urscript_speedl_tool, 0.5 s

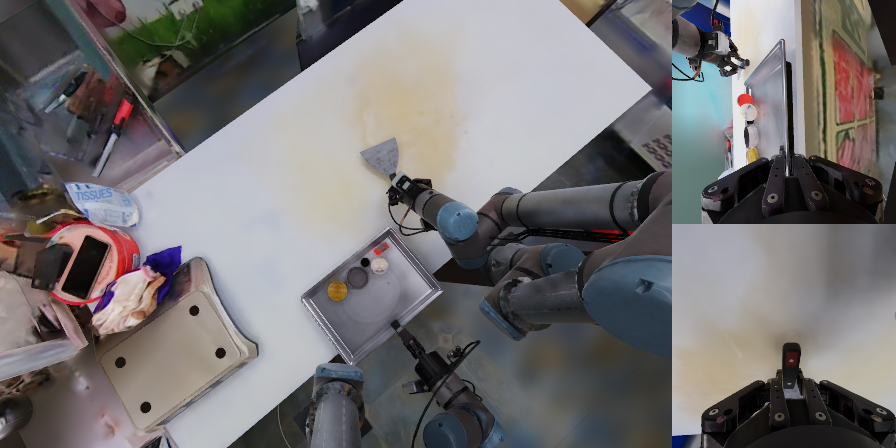R 196 859 260, -24 82 53, -91 0 -42, 26. L 172 847 -156, -50 60 63, 37 80 -46, 7. Camera 904, 0 99 16, 100 0 0

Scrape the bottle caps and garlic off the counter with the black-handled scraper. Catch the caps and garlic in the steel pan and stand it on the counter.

speedl(in_tool([0.006, 0.002, 0.008, 0.00, 0.00, 0.00]), a=5) # right
rq_move(122) # right
speedl(in_tool([-0.002, -0.035, 0.107, 0.02, -0.01, 0.00]), a=5) # left
rq_move(255) # left
